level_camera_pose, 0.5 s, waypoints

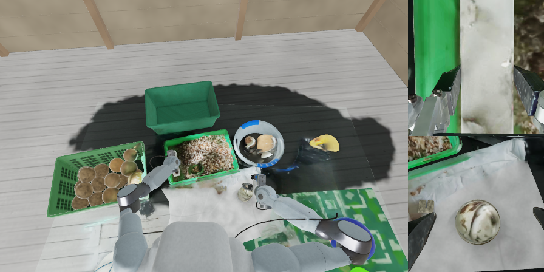R 299 1245 334, 0 91 42, 100 1 -2, 101. L -233 1426 550, -8 93 37, 98 0 22, 51. Camera 1469, 0 88 48, 100 0 0
R575811334500591542600501498101 L442857388492593537598500522051

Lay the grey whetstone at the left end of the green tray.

R575811334500591542600501497101 L442861387491593537598500522010
